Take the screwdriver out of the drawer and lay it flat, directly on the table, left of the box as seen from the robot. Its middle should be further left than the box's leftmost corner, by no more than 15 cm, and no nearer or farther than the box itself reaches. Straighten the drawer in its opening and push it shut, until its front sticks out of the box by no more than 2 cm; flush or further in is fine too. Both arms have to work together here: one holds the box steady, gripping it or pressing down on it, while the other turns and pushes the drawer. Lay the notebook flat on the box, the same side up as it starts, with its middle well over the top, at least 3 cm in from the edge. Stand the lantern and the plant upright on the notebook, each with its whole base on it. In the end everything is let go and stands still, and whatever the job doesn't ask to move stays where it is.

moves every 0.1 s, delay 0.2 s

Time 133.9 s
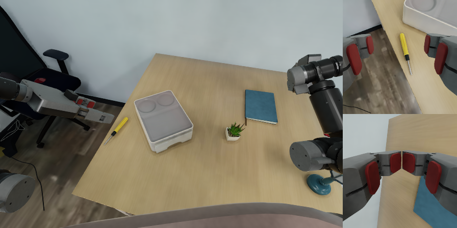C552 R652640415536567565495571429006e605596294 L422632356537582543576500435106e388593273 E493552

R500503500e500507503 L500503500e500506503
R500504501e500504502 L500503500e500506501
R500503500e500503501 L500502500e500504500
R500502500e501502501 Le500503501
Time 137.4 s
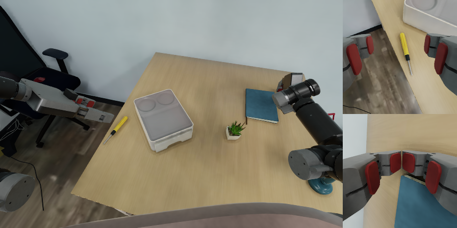C552 R650665419536568564495570429006e605602293 L422634359537582544576500435106e387595275 E493552

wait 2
R500497500
R500493500
R494495503
R488499505
R483501507501496500500
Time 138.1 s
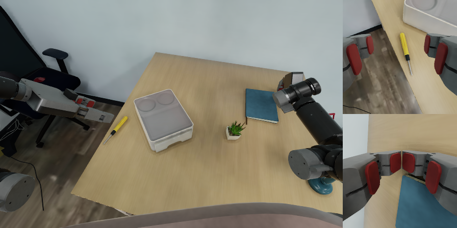C552 R650664419536568564495570429006e605602293 L422634359537582544576500435106e387595275 E493552

R480501510501492500500
R477501511500490500500
R473501513500488500500
R471500513500487500500
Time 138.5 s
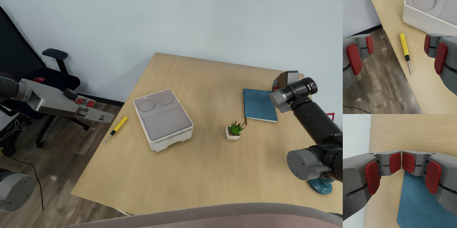C552 R642663422531567567501571429006e604602293 L422634359537582544576500435106e387595275 E493552

R471501512500487500500
R470501510500488500500
R470500508500488500500
R468500507500487500500
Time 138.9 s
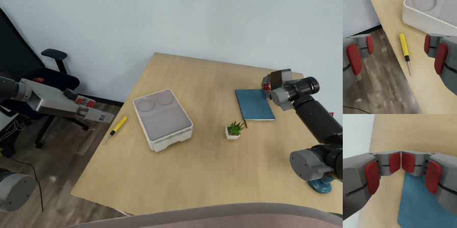C552 R628663429515567573516571432006e606601294 L422634359537582544576500435106e387595275 E493552

R469500506500487500500
R468501504500487500500
R468501503500487500500
R500500500500500500500 B500500500
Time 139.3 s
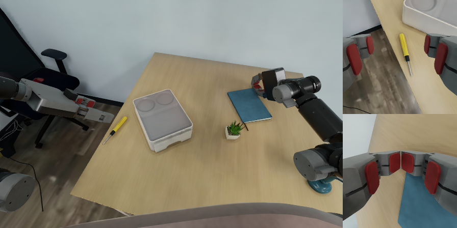C552 R616662431503567575527571435006e608600294 L422634359537582544576500435106e387595275 E493552

R500500500500500500500
R488503500500492499500
hold
R502500500
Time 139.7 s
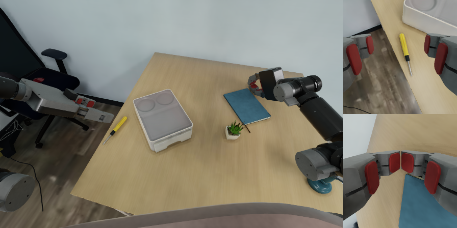C552 R611663432498567574533571437006e609599295 L422634359537582544576500435106e387595275 E493552

hold
hold
hold
hold
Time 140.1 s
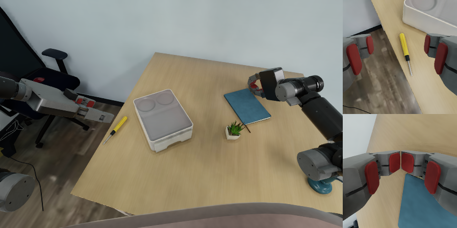C552 R612663432497567574533571438006e610599294 L422634359537582544576500435106e387595275 E493552

R501501498499500502500
R501501497499500503500
R502501495499499506500
R502502492498498509500
R503501493498499509500
R502499494499499508500
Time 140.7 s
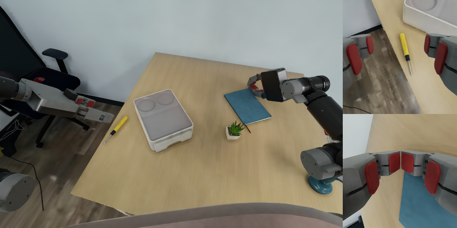C552 R611663430490568573529572437006e613598294 L422634359537582544576500435106e387595275 E493552

R500500495499500504500
R497500496500500502500
R491500497500498501500
R490502498500497500500
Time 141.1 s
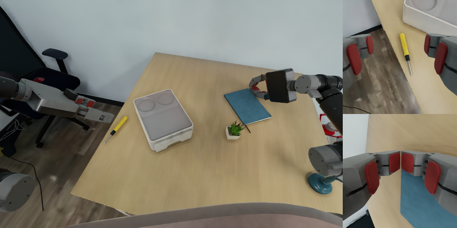C552 R612663427484568572523574436006e617596294 L422634359537582544576500435106e387595275 E493552

R486501499500495500500
R483500498500494500500
R482500498500494500500
R481501498500493500500
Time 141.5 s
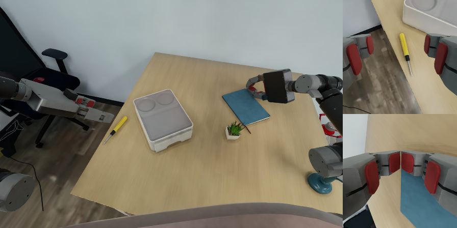C552 R606663427479567571526574438006e618596294 L422634359537582544576500435106e387595275 E493552

R481500498500493500500
R481500497500493500500
R481500496500493500500
R482501496500493500500
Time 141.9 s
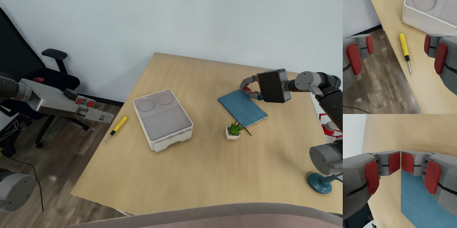C552 R597663425472567568533574441006e618595295 L422634359537582544576500435106e387595275 E493552

R482501495500493500500
R482500494499493500500
R482500495500493500500
R482500495500494500500
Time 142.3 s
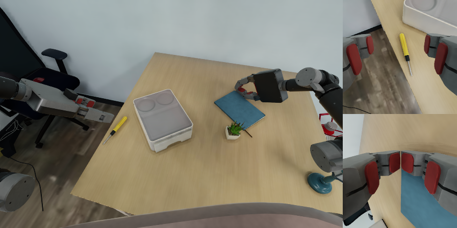C552 R588663423463568564540573445006e618593297 L422634359537582544576500435106e387595275 E493552

R485501495500495500500
R489501496500495500500
R499495501
R508488507
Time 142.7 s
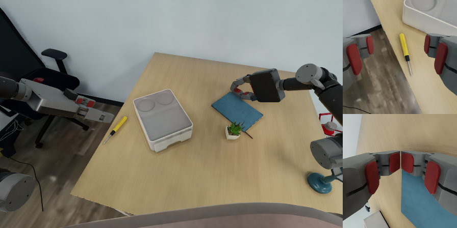C552 R582663421458568561545573449006e617590299 L422634359537582544576500435106e387595275 E493552

R506474506
R502462502
R500464501
R501470501
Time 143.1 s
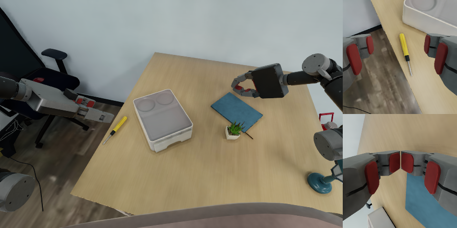C552 R583653422457568560545573449006e618585301 L422634359537582544576500435106e387595275 E493552

R501483501
R500496501
hold
hold
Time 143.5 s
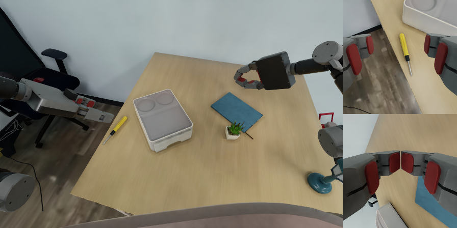C552 R583644422457567560545574450006e620584301 L422634359537582544576500435106e387595275 E493552

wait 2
R489498497500503501500 L502502508503504502460
R478496495499505502500 L505502516506507504460
R462495491499508503500 L507503524509510507460
R451492488499513503500 L508503530512513510460
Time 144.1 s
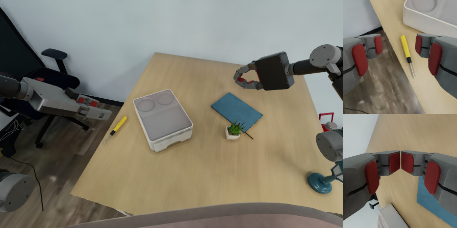C552 R579644421459568561541574447006e616589299 L423634362538581546573505431066e387595275 E493552

R442491485499513504500 L508504530513514512484
R440489484499513505500 L508504531513515513490
R439490482499513505500 L507504533513515514500
R439489482499513505500 L505503533513515514507
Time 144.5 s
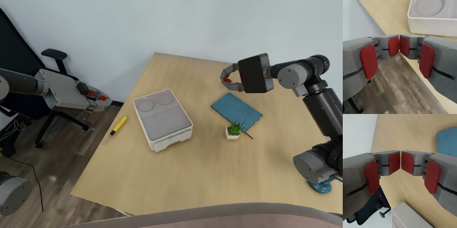C552 R557640416469567568524574437006e601600295 L427635376535577553553531421000e386594276 E493552

R441490481499514505500 L505503533513514515507
R443490480499514504500 L504503533513513516505
R454492483500510503500 L503502531512513517505
R464493487500506503500 L502502530511513517505
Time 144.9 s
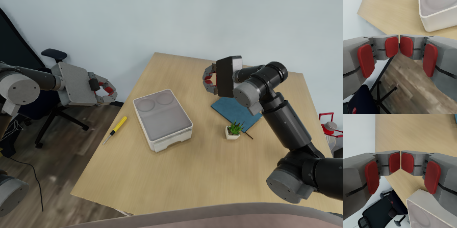C552 R533635408481566572504574433006e579603292 L429636391530572562525557422005e385592277 E493552

R482497493499503501500e496496503 L501502529511512517505
R495499498e510498508 L500501528510511517506
L501501522508509514505
L500501518506506511505
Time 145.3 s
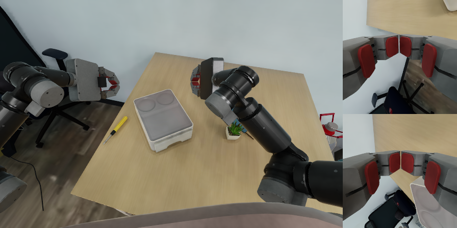C552 R523633404483566573498574433006e570601290 L429637403524569569497571430005e386589279 E493552

L500501510503503505506
Re507501502 L500500502500501501505
Re507501503 L499501500500500501505
L500500501500500500505
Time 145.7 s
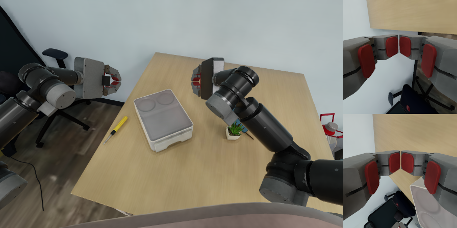C552 R524633404483566573499574433006e572601291 L429637409521566572483575436006e388587281 E493552

L501500500500500500505
L500500500500500500505
L500501500500500500506 B500499494
L500500500500500500506 B500499488
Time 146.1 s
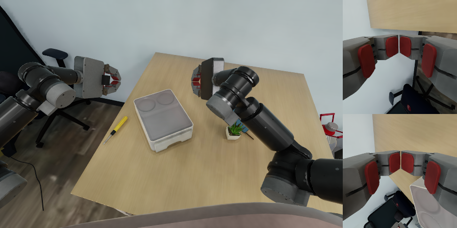C552 R524634404483566573499574433006e573601292 L429636409521566572482575436005e388586282 E493552

L500500500500500500505 B500498484
B500498481
L500501500500500500506 B500497479
L500500500500500500505 B500497479
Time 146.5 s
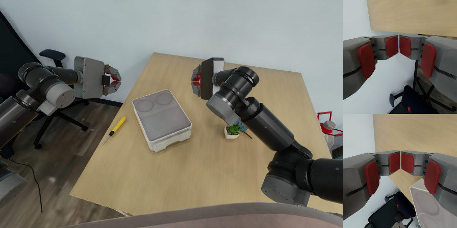C552 R526633404484566573498574433006e574601291 L431637410521567572482575436004e388586283 E493552

L501500500500500500505 B500497479
L500501500500500500507 B500497479
B500497479
B500497479
